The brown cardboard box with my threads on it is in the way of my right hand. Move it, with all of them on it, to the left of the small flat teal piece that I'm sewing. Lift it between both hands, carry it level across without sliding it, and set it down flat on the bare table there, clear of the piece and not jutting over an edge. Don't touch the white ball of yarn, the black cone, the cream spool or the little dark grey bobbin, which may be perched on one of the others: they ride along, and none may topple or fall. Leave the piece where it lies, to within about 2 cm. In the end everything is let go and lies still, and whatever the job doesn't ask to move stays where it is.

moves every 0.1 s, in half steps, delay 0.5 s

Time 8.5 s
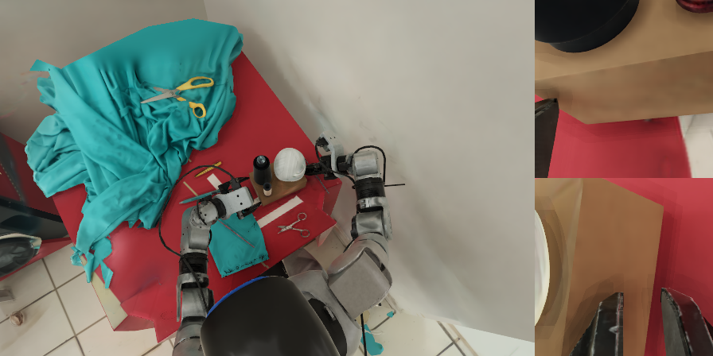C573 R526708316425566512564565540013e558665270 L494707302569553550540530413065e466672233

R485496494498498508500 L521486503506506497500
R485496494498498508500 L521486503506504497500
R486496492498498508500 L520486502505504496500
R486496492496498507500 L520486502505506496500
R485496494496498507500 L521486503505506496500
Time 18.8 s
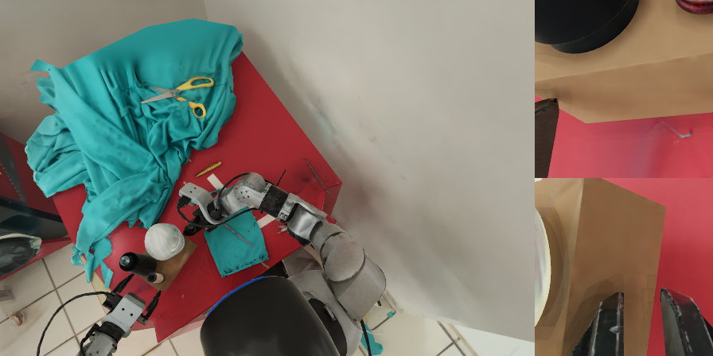C573 R451703272428560467529570565013e523666274 L432701243529557577580530447065e455667181

R482504474496494507500 L497514501500502504500
R484502475496494507500 L497510501
R482498474494494506500 L497510501
R484500475494494506500 L500508500
R484496475496494507500 L498506499
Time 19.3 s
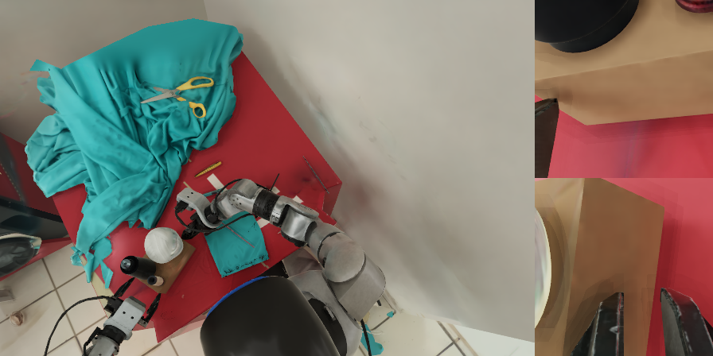C573 R448709271428560465528571565013e520665273 L430707242528557577581530449065e455668183

R486498476497494505500 L500506500498502503500
R488500477498494503500 L501506498
R492502482500494500500 L500506496
R494504485 L499506493496502500500
R499504490501496498500 L499506490
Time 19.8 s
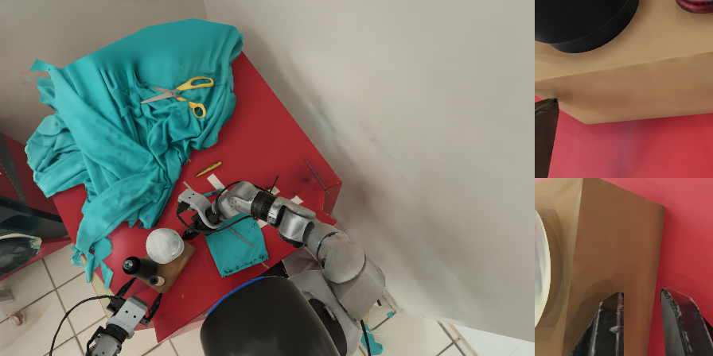C573 R448712271427558465527572564013e518665273 L430709242527558577580531449065e455669184

R501504494502498497500 L497506489494500499500
R504504500 L494504485
R509502505 L493502484
R514502512 L490498481
R513502519 L487496479
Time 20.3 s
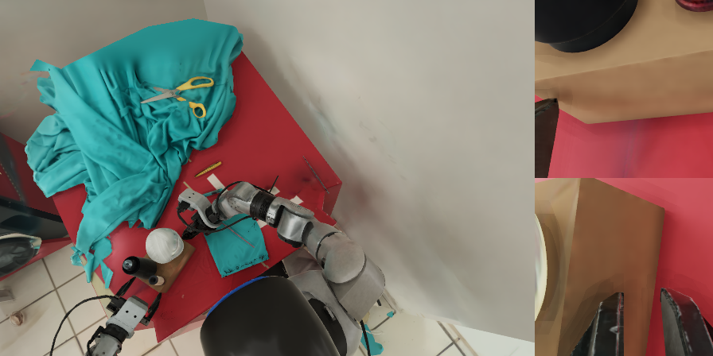C573 R448712271426557464525573563013e518664273 L430709242526558577580532449065e455669185

R511500522505502496500 L483496477
R510504524506504494500 L482500479
R508502523506504497500 L483500477496496503500
R508500523506504497500 L483500477
R509500526506504497500 L481498478
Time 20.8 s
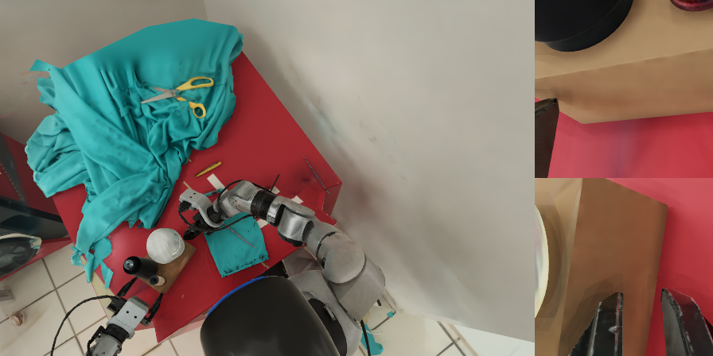C573 R449711271427556461524574563013e518664274 L431709241529557577579531447065e455669185

R510502524505504496500 L481498476495496502500
R509504521505504496500 L482498479495496502500
R505504519505504496500 L483498481495496502500
R503504515504502497500 L485502482493496501500
R501504514 L485502482493496501500
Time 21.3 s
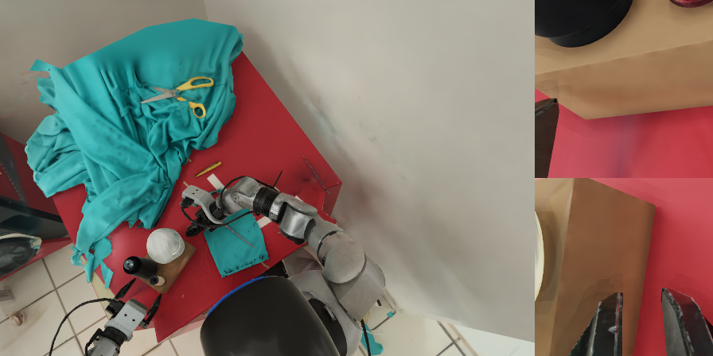C573 R451711273427557462525574563013e519664275 L430708240529556577579532448065e454669185

R503504515506504497500 L485502482495496502500
R504506514507504495500 L484500484495496502500
R501504510506502497500 L490500490
R503504506 L495502493
R502504505 L498502495
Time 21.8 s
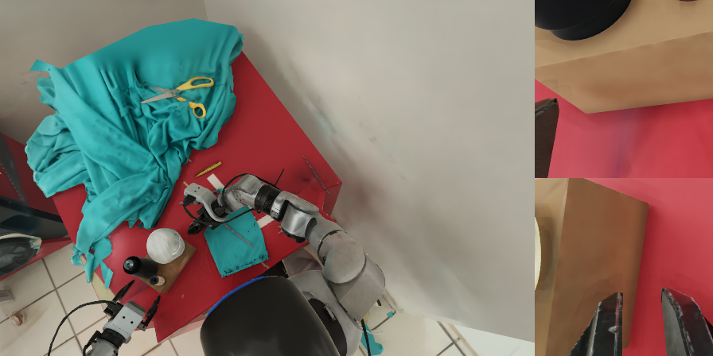C573 R451711274427556461525575562013e520663275 L429708240529556577579532447065e454668184

L499500497
L499500497
hold
hold
R513490510500500500540 L501490494500500500517
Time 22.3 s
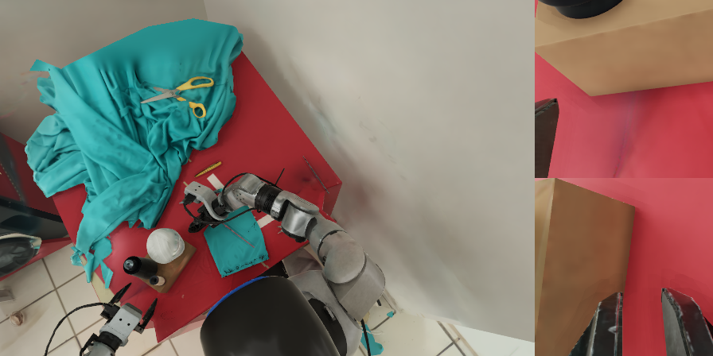C573 R452711276428559464527572564013e520663276 L428708238527558577580531448065e453668184

R526480519500500500540 L501478487500498500517
R537464528499500502533 L502464480500494500510
R540454523496498503513 L501454478502490501500
R541448521495498504500 L500450479503484502500
R538448514495498504500 L497448480503480502500
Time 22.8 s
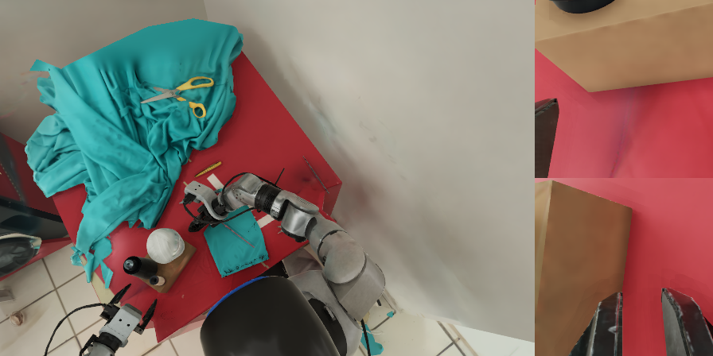C573 R452711277428560465528571564020e521663276 L428708237527558576580531448068e454667183

R533452511 L497454485503478502500
R527452506 L496458486503478502500
R520462502 L496466491503480502500
R516470500 L495474493502482501500
R508482498 L495484497502490501500
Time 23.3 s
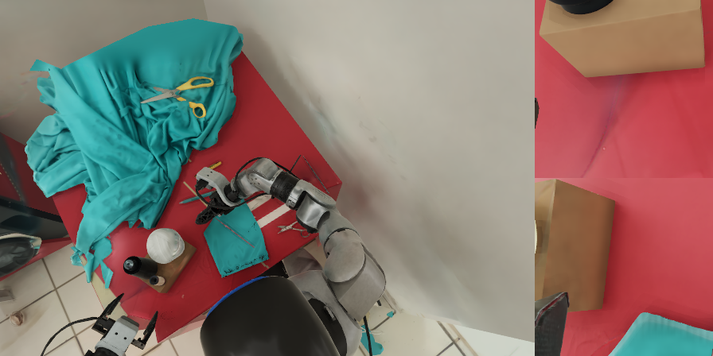C573 R461704284428560466528571565059e529662280 L429701231522559577583530453081e458663175

R505490498 L497494498502494501500
R501496498
hold
hold
hold
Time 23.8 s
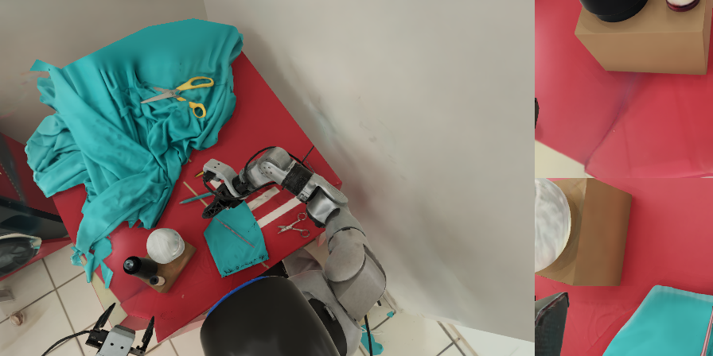C573 R466696286428559465527571565059e534661282 L428694229511559580589531465081e463660168

hold
hold
hold
hold
hold
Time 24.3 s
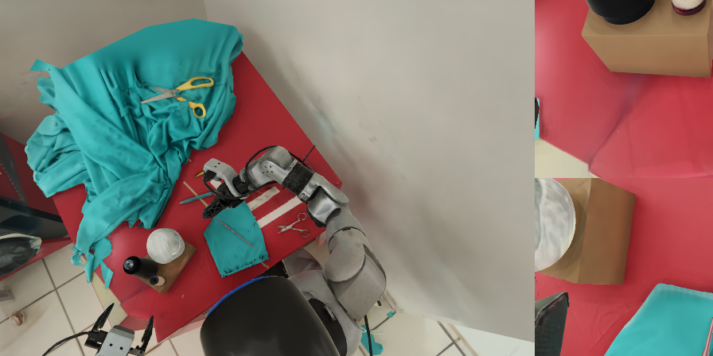C573 R466696285428559465527572564059e534661282 L428693229510558581589531467081e464659168

hold
hold
hold
hold
hold
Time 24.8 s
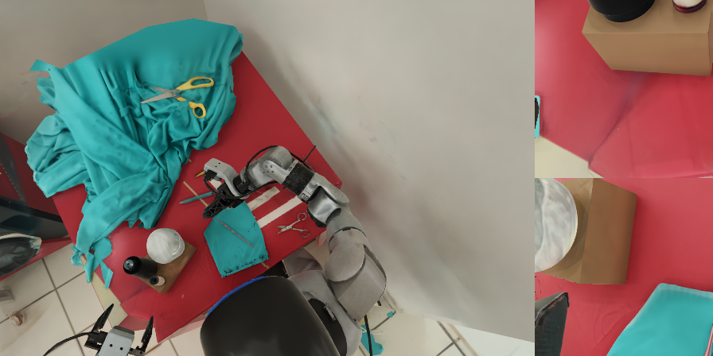C573 R466696285427559464527572564059e534661282 L428694228509558581589531467081e464659168

hold
hold
hold
hold
hold
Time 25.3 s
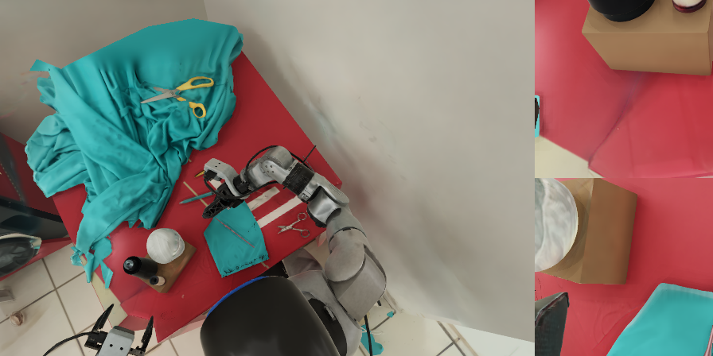C573 R466696285427559464527572564059e534661282 L428694228509558581589531467081e464659168

done
